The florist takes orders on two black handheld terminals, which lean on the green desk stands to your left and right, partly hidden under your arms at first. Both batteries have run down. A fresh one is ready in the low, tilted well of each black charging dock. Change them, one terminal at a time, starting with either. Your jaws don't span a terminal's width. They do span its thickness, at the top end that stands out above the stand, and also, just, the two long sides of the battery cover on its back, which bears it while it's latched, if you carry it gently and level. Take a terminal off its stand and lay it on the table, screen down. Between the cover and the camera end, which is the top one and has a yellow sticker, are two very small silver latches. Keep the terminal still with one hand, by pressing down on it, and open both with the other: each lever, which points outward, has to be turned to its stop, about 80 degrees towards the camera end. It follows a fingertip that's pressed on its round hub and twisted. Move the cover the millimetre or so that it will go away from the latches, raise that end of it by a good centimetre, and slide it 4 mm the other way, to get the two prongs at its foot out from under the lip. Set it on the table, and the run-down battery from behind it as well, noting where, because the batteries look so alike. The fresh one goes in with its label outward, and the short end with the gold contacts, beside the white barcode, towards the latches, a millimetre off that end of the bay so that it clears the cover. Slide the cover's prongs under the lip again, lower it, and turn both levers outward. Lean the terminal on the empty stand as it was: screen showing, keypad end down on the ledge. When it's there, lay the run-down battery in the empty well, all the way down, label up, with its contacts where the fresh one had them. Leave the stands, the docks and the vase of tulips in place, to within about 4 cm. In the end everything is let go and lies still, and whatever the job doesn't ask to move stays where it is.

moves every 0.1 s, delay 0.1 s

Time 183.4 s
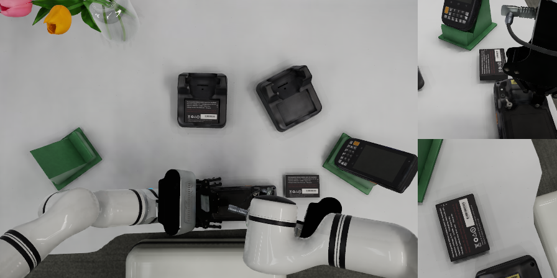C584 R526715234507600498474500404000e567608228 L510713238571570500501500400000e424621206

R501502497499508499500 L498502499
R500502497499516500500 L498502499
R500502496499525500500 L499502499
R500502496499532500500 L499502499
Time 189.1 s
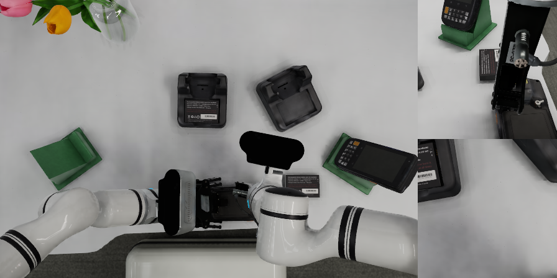C584 R524715246500600509600500491000e569605230 L510713238571570500501500400000e425621206

R499502497499464500500e508503496 L498502499
R499503496499471500500e509508493 L498502499
R499503495499479500500 L498502499
R500503495499489500500 L498502499
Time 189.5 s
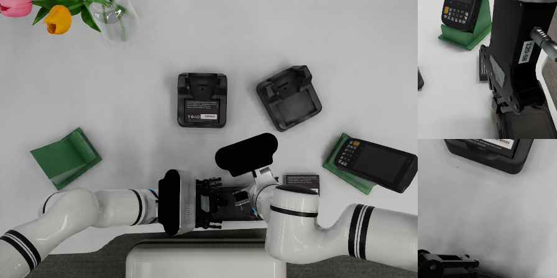C584 R523715246496600509592500539000e571604230 L510713238571570500501500400000e425621206

R500502496 L498502499
R501502496 L498502499
R501503495e502504497 L498502499
R501503495 L498502499
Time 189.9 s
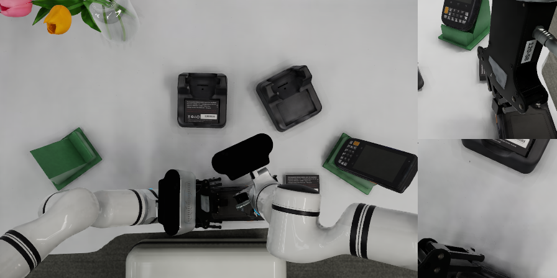C584 R523715246496600508590500545000e571604230 L510713238571570500501500400000e424621206

R501502495 L498502499
R501502496 L498502499
R501503496 L498502499
R500502495499497500500 L498502499
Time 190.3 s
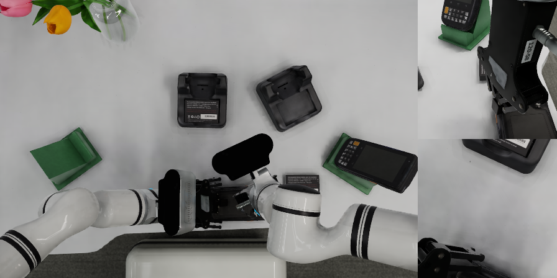C584 R523715246496600509589500545000e572604230 L510713238571570500501500400000e424621206

R500501495499494500500 L498502499
R500498495499492500500 L498501499
R500494495499491500500e506502497
R498489498499502501540e507504495 L496494500498498499500
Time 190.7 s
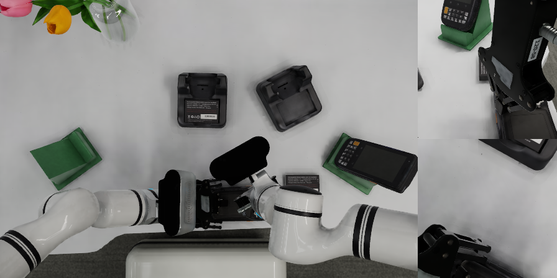C584 R523713245495600507583500555000e573604230 L510713238571570500501500400000e423620206

R499487498498515501540 L494488500497496499500
R497491496497529501540 L486480503489490497540
R494495495497540501532 L478475505483484495540
R491498492496543502519 L468470507475477494540
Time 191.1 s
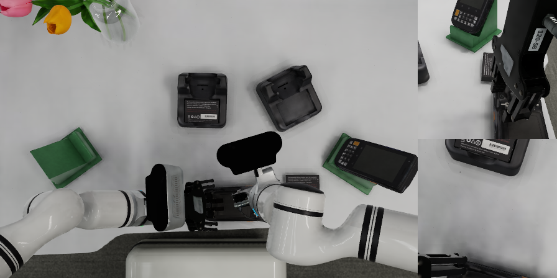C584 R522709244496600506597503523047e573606228 L506707238573568500511488401020e418618205

R490499492496544502509 L463467505468474492526
R491500492496545501500 L461469508468475492513
R489500491496545501500 L464470506469477492500
R489500491497545501500 L465467505466477492500
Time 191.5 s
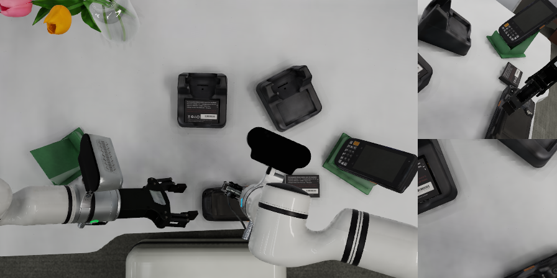C584 R519708242498600504585504447060e570612225 L489693239582557500542439432055e406612202

R490499491497545501500 L463466506464477492500
R490499491497545501500 L465468507467480492500
R490500491497545500500 L469470505470483492500
R491503491497537500500 L479476504478489494500
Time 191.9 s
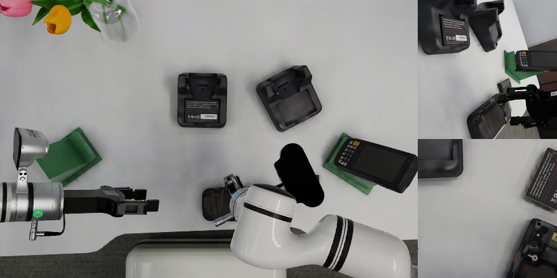C584 R516707240499600502537502407060e566616221 L475683240588547500546414480055e402608201

R492505492497529500500 L487482504486493496500
R495506495498516500500 L496489503494497497500
R497506496499504500500e499496504 L500496502
R498505498e502493507 L503497501
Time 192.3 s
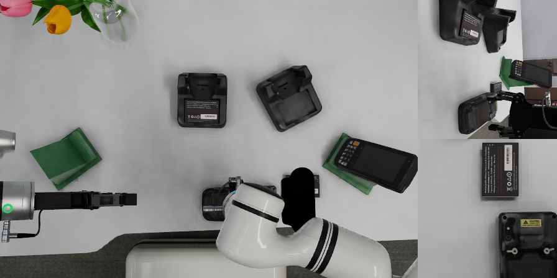C584 R514709238500600500503500400060e562619219 L469678241590543501543410501055e401607202

R499502502 L503497501
L503497502
L503497502
L502498501
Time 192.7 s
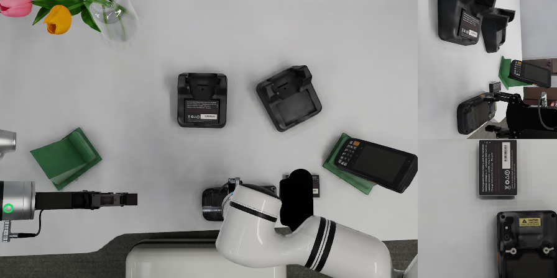C584 R514710238500600500503500400060e562617220 L470677241591542501542409500055e401607202

hold
hold
hold
R505491497500508498460 L506504499505503501460
R509482494499516496460 L512508499511506503460
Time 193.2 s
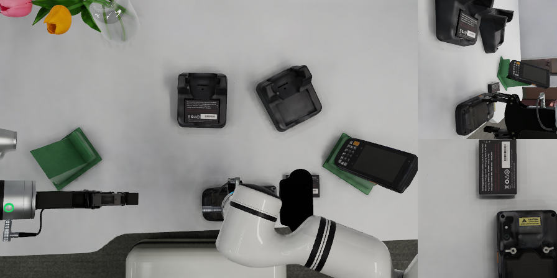C584 R514709237501600499497499400048e562617221 L471677241591542500542410496042e402608202

R512477494499519494460 L522519497522512505460
R514475494500520493471 L528528496532516507477
R508485497500510496484e502491509 L535531494534519508492
R502496499e503490509 L536532494535521509500
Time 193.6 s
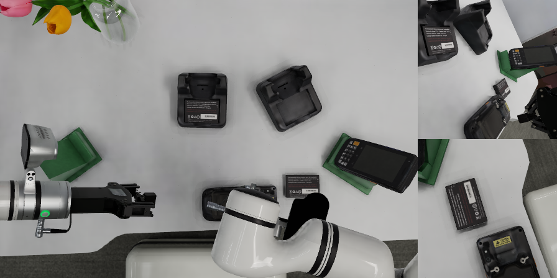C584 R518701234508600497473499404000e562616222 L483687240586552500545426450000e404610202

R501499503 L537532495535523509500
L538531495535524508500
L540532495535527508500
L542533494535529509500
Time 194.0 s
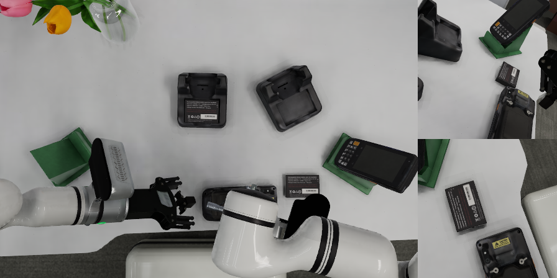C584 R518700235508600498473500404000e562614224 L497698239578563500528464411000e410614203

Re503494505 L534528497526522507500
Re503492506 L524524498518516504500e528514500
L510519500509508502500e519512496
L505513497
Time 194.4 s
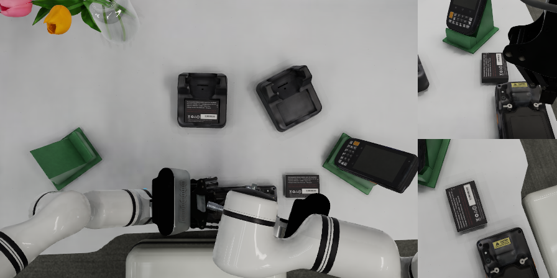C584 R518700235508600498473500404000e562612225 L509710238571570501501499400000e421619206

L500509499
L500505498
L500503499
Re502493506 L499503499
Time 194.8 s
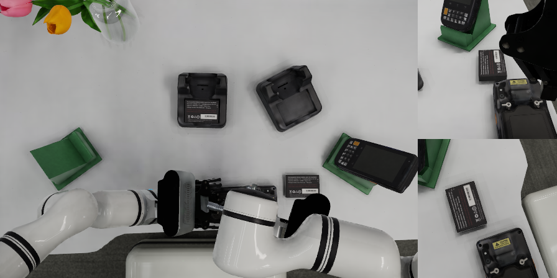C584 R519700235508600498473500404000e562612225 L510713238571570500501500400000e424621206

Re502493505 L499502499
L498502499
L498502499
L498502499
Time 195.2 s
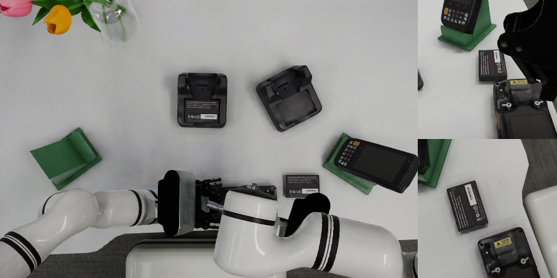C584 R519700235508600498473500404000e562611226 L510713238571570500501500400000e425621205

L498502500
L498502500
L498502500
L498502500
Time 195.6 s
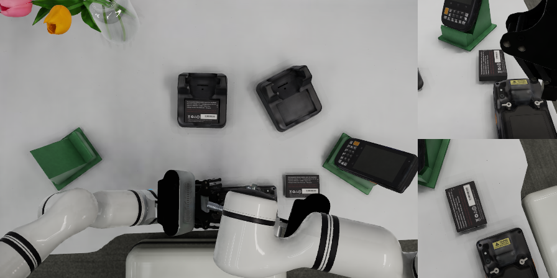C584 R519700235508600498473500404000e563611226 L510713238572570500501499400000e425622205

L498502500
R503506498500511501500 L498502500
R507512496500523501500 L498502500
R512519494500534500500 L498502500
R513523492500541500500 L498502500
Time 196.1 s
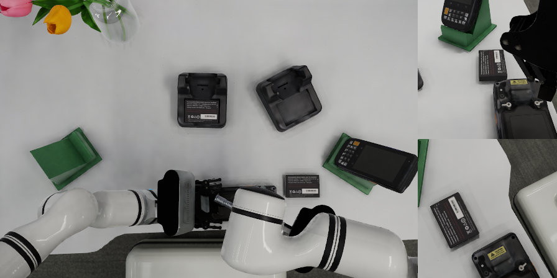C584 R521704235507600497450501413000e565613224 L510713238572570500501499400000e425622205

R511523490499538501500 L498502500
R510522491498534501500 L498502500
R506516494499520500500 L498502500
R501510496499505500500e501499500 L498502500
